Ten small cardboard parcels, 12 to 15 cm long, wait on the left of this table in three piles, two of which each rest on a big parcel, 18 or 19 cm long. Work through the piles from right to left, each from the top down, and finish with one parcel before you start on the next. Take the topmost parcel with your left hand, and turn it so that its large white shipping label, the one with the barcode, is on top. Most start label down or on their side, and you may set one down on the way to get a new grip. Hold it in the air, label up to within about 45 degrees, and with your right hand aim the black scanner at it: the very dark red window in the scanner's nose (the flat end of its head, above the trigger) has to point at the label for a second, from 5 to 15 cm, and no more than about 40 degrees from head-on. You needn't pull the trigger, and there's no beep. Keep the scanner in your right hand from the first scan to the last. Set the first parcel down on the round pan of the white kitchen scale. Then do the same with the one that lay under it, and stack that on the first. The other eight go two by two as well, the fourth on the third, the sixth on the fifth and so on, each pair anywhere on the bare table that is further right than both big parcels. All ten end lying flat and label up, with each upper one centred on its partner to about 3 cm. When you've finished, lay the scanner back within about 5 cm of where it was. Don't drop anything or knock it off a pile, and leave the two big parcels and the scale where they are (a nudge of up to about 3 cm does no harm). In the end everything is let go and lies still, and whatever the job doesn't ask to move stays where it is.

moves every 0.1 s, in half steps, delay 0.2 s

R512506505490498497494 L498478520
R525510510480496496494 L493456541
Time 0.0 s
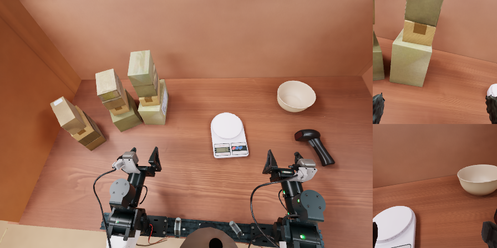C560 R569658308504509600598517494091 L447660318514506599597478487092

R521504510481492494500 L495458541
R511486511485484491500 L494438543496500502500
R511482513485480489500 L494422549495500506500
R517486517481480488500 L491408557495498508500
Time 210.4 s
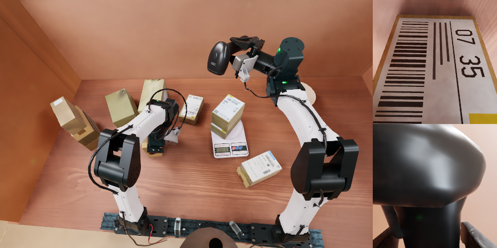C560 R526606383422494562522404518055 L442686333453588494511499401075

L500502498500498500482
L500502500500500500482
L500472498
L500442498500498498490
L502440504
L512444521519492482490
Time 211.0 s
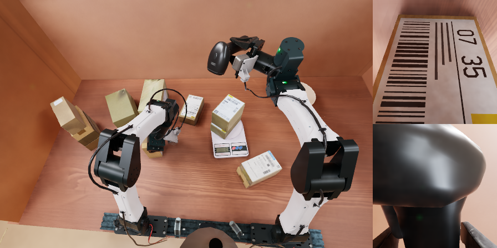C560 R526606383422494562522404518055 L441684331452587490511495401076

L515452517524486470490
L525450512527480460490
L531448511528476455490
L539450509526474454490
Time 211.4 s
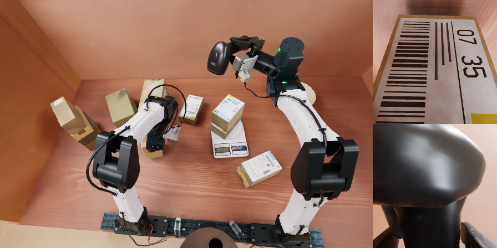C560 R526606383422494562522404518055 L444680332460591493515499401076

L545454506526474452490
L549454506526472450490
L550454502524472450490
R492502497500498500490 L550456496522472450490
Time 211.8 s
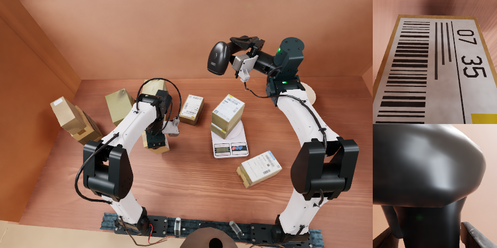C560 R526606383422494562522404518055 L450675334482598502529508405076

R483504491500496500490 L552458494522472450490
R473506488500494500490 L552454494522472450490
R467510485500492500490 L552450494520472450490
R454514480500490500490 L554450493520472450490
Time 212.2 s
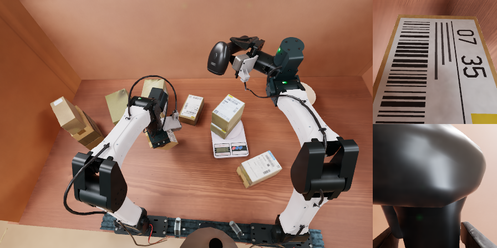C560 R525606383421494561522404518055 L457673333500599511542510410076

R452518478498488498490 L554450493520472448490
R450518478498488498490 L555448491520472448490
R450516476498488500490 L559446491520472448490
R450520474498488500490 L561446491518474450490
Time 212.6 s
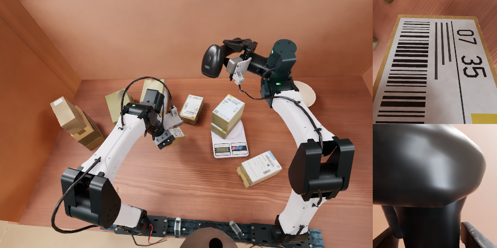C560 R518606381418493557521404518055 L464669333518596522556509418076

R450522474498488500490 L563446491518474450490
R450518474498488498490 L565448490516476450490
R450516474498488500490 L561448491516474450490
R464514479498490500490 L543456490511482461490
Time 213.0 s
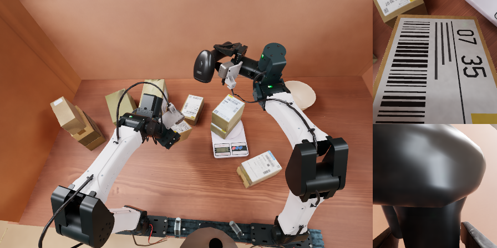C560 R510608378415494552519404520055 L472664334533587537569504428076

R466518481498492500490 L535458491509484465490
R468518483498492498490 L532458495511484465490
R468518483498492498490 L532456495511486467490
R471518484498492498490 L524452494510490471490
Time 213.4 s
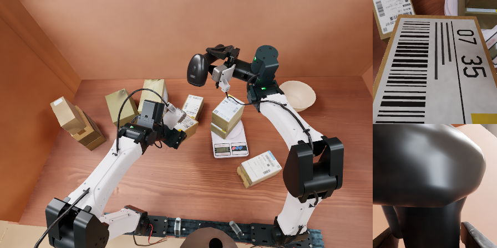C560 R504609375413493549519404520055 L479661335542577547578496437076

R475518486498494498490 L518452496508492477490
R477518488498494500490 L514452499510496481490
R479520490498494498490 L514452499510498481490
R479522490496494498490 L512452499511498483490
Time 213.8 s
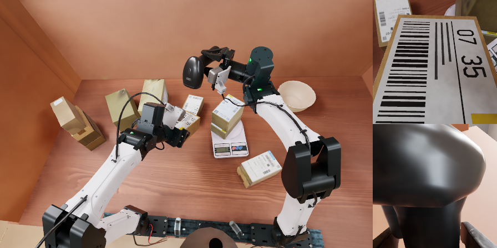C560 R501609374412493546518404520055 L480658335545573552581491442076

R479524490496494498490 L512452497511498483490
R481524492496496498490 L510456497511500485490
R488524495 L510462495509502489490
R492522497 L509468493509504491490
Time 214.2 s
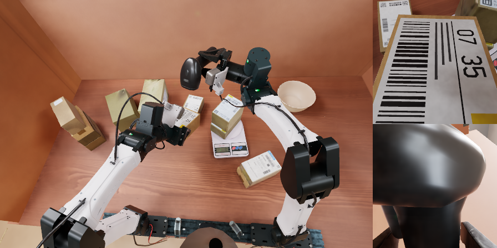C560 R499609373411493545518404520055 L481656336547570554582488445076

R494522499 L509468493509506491490
R494522499 L507468493509506493490
R494522499 L508466495509506493490
R494518499 L506472496507504493490
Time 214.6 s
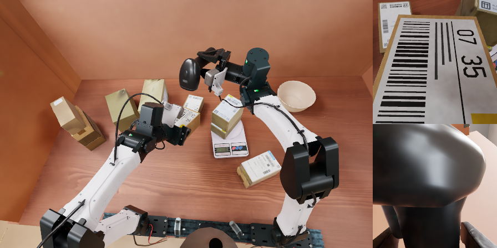C560 R499610372411494545518404521055 L481655335548569555582487444076

R496512498 L506480499506504496490
R498508500 L504490500
R498504500 L500494502
L500496502
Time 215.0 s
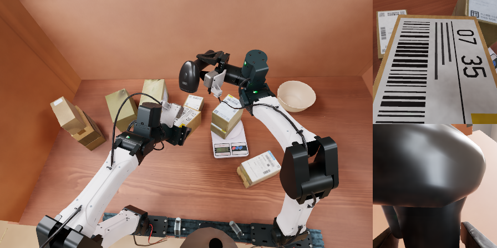C560 R498611372411494544517404522055 L482653335550566556581487443076

L498496502
L498496502
L498496502
L498496502
L500496502
L500496502
hold
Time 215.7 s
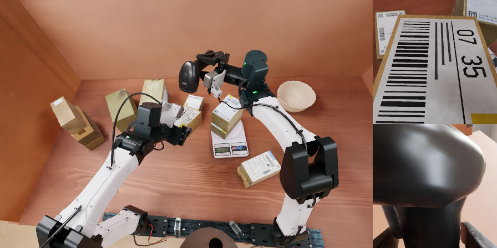C560 R498611372411494544517404522055 L482653335551566555581487442076

L500496502
hold
L500496502
L498496502
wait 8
R527496514 L502510524504496500490
R553490528 L506522550508490497490
R555486529 L504532550506490499490
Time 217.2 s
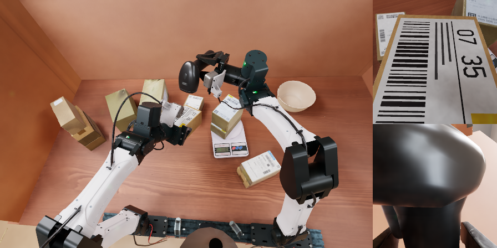C560 R498611372411494544517404522055 L483651336551564557580488442076

R567470534500508502490 L498562550496486502490
R569456530500514502490 L495570557496484502490
R571442528500516502490 L495580565496482502490
R554444519502512502490 L489580541490484503490
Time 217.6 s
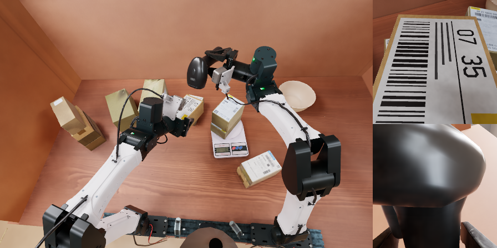C560 R509610377413495549517404522055 L486650349551554567582493443076

R554436515504512502490 L486584543490482503490
R553430514504514502490 L487580555494482503490
R559422515506516501490 L485586563494480503490
R561420515508518501490 L484590568494478504490
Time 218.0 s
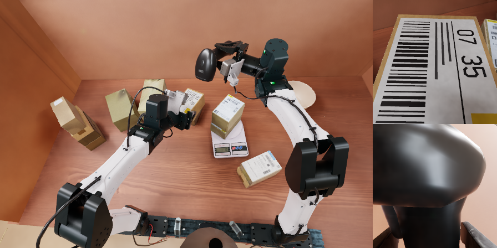C560 R515607380415497553518405524055 L487654357549550571584494446076

R557424511508516501490 L486580573498478504490
R551432510508514501490 L488570575498478504490
R537444505508510501490 L493566577500478504490
R524456502508508501490 L497560577502478504490
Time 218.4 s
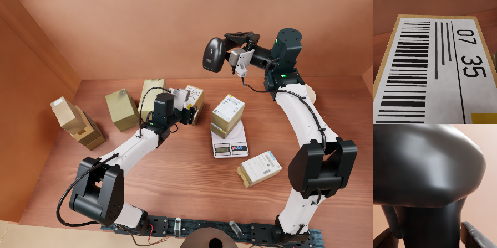C560 R522600383419496559520405522055 L488664368543549576588497452076

R516468501506506501490 L496560571500480504490
R514470499504504502490 L494554547498484504490
R514470499504504502490 L492558525496488502490
R514470499504504502490 L491560511494490503490
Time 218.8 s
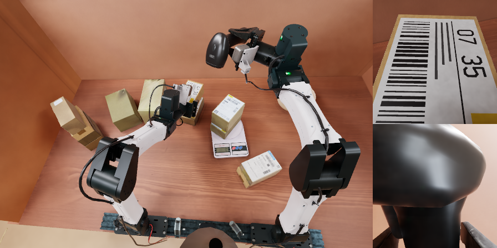C560 R524598383420496560521404520055 L488670380537546581591500458076

R512472499 L492568505492492501490
R508480499 L490572499490494501490
R504488498 L490572495490494501490
R502494498 L489574491488494503490
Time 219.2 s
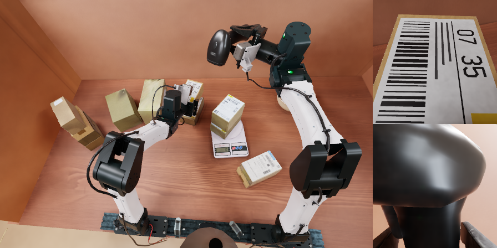C560 R525595383421494561521404518055 L489672382536543583591501460076

R502494498 L489580487486494503490
R500494496 L487584485484494503490
R500494496 L487584483484494503490
R500496498 L487580483484494503490
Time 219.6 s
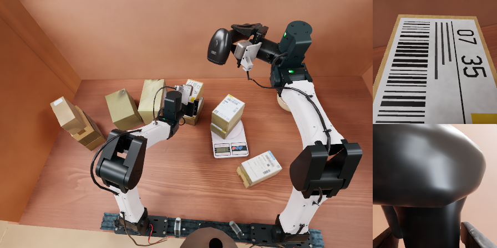C560 R525595383421494561522404519055 L489674383536542583592501460076

R500496498 L487574483484494503490
R500496498 L487568483484494503490
R500496498 L487562483486494503490
R500496498 L487562483486494503490
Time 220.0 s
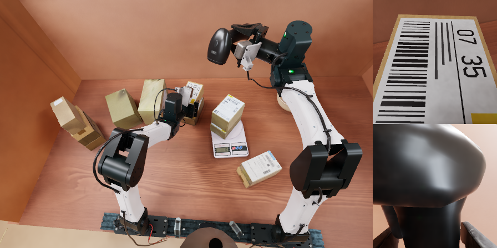C560 R526595383421494561522404519055 L489676383536543583592501460076

R500496498 L487562483486494503490
R500496498 L487562483486494503490
R500496498 L489554487488496503490
L491530493492496501490
L498508498
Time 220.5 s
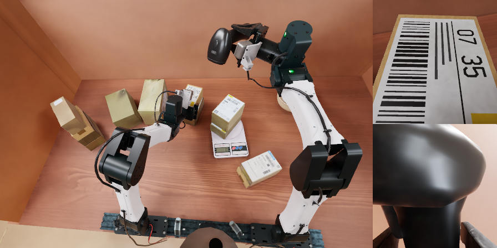C560 R526595383421494561522404518055 L487683381534548581592500461076

hold
hold
L498498500500500500517
L498498500500500500517
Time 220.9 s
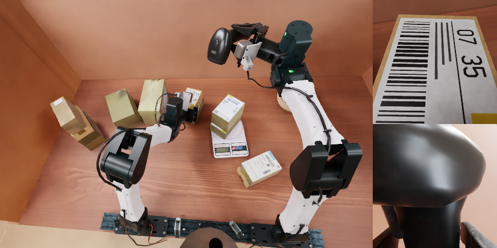C560 R526595383421494561522404519055 L487684381533548581593500462076

L500498500500500500513
hold
hold
hold
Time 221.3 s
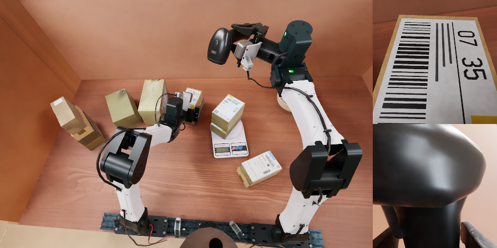C560 R526595383421494561522404519055 L487685381533549581593500463092

L500466500
L502432500
L504380506
L510324517516502495500
L510344521521502492500
L479388508518496494500
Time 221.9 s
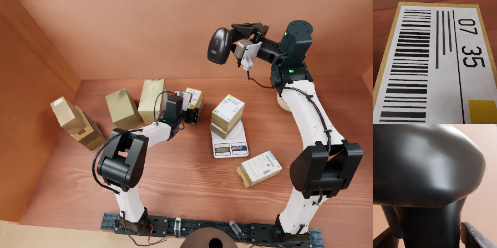C560 R526594383421494561522404518055 L486677379531555577593500463092

L449440490508490497500
L434458484504486500500
L416462479504482500500
L412468475504478502500
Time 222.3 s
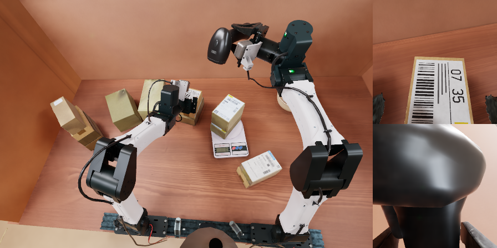C560 R526594383421494561522404518055 L482664380530549582594500465092

L409474474504476502500
L409476472502476502500
L407476470502476500500
L407474470504476500500
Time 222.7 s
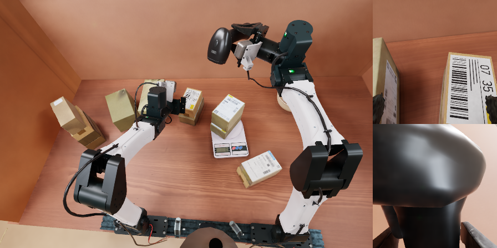C560 R526594383421494561522404518055 L469660376520548586597501476092

L409474468504478500500
L413474465502478502500
L413476463502478502500
L415474463504478502500
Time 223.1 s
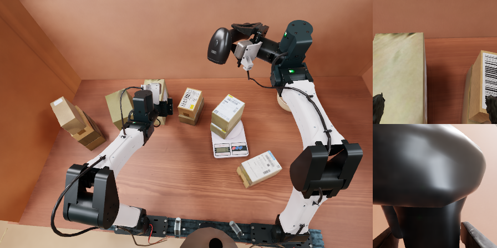C560 R526594383421494561522404518055 L453656371508546588600502490092

L414474461504478502500
L416476461502478502500
L418476459504478502500
L418476459504480502500
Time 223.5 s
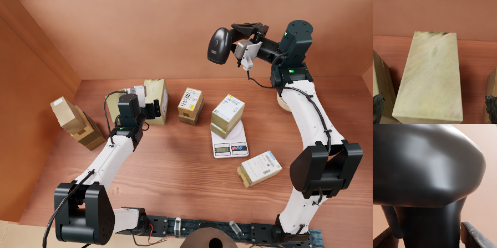C560 R526594383421494561522404518055 L440652366498545589600502501092

L418480457502480502500
L420480457502480502500
L424480456502480500500
L426480456502482502500
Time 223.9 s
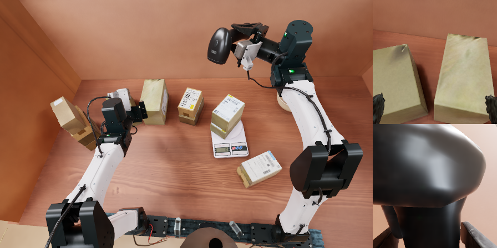C560 R526594383421494561522404518055 L426648361486543589599502514092

L426480456504482502500
L426482454504482502500
L428486454502482502500
L430486456502484502500
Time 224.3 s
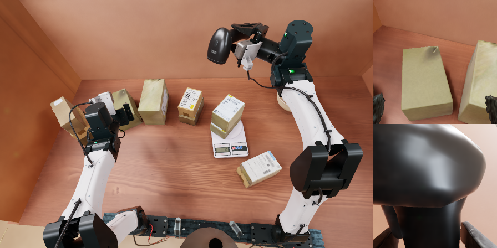C560 R526594383421494561522404518055 L412644354474540588596502528092

L432486458502484502500
L432488458502486502500
L432488458502484502500
L432488458502484502500
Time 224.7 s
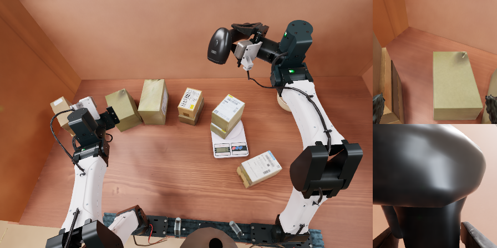C560 R526594383421494561522404518055 L397641346460537584591501542092

L438486461502486502500
L460488473500492502500
L468486479500494502500
L470480482502494502500
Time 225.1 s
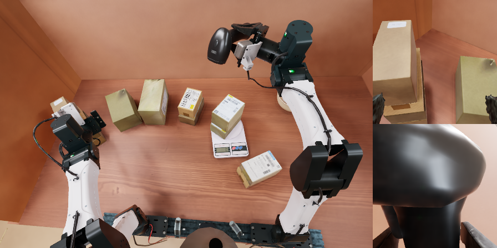C560 R526594383421494561522404518055 L387640341452537579586500552092

L467476485504492504500
L471472488504494504500
L475472492504496504500
L477472494504496504500
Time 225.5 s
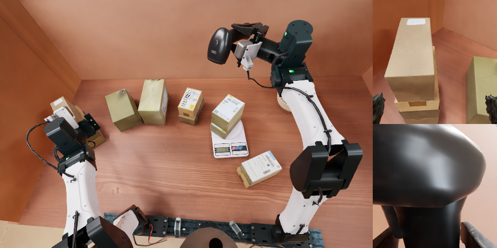C560 R526594383421494561522404518055 L382641338448538577583500556092

L482474498504496504500
L482476498504496504500
L478476496504496504500
L476476496504496504500
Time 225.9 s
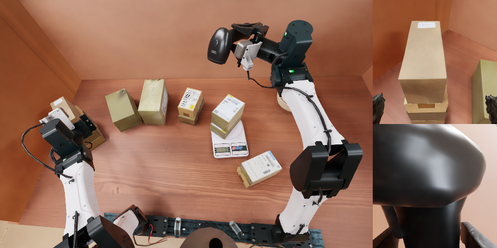C560 R526594383421494561522404518055 L379639336445537575581500559092

L482476502
L488478505
L492478505
L492478505
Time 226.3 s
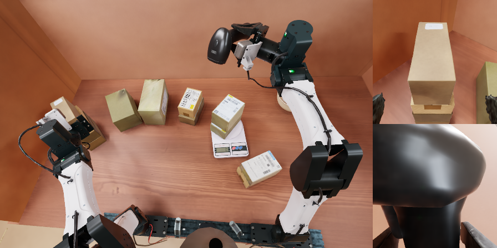C560 R526594383421494561522404518055 L378639335444537574580500560092

L492478505
L492478505
L494484503
L498492502
hold
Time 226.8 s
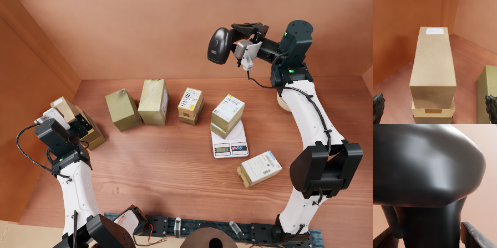C560 R526594383421494561522404518055 L377637336443535574579500561092

hold
hold
hold
hold
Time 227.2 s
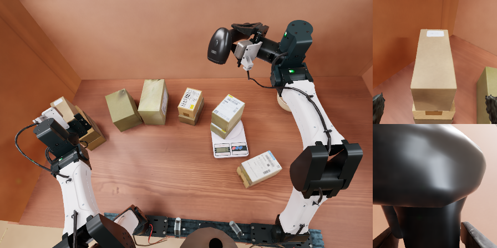C560 R526594383421494561522404518055 L377637336443535575580500561092

L482500524
L462500547
L458506550
L458514548500498500500
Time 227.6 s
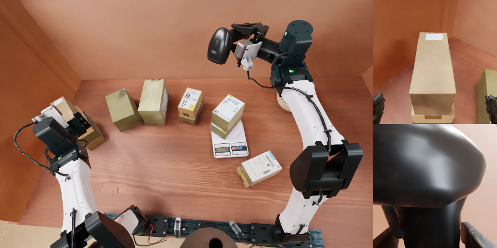C560 R526594383421494561522404518055 L373636341443534575580500560092

L462510545
L464510543
L471520533
L478522524500496500500
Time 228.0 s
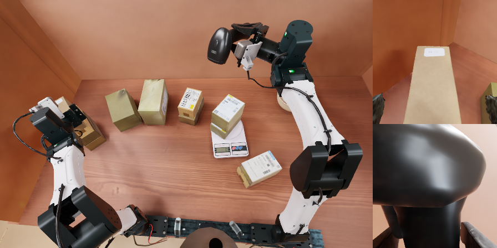C560 R526594383421494561522404518055 L367638349443533575580500560092

L481524518
L485520513
L493520507
L496518502
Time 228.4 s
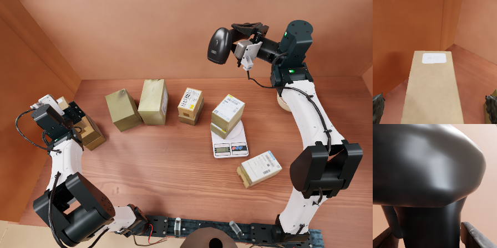C560 R526594383421494561522404518055 L364641353443533575580500560092

L498522498
L500532496
L501544494496496496500
L503548494494496495500
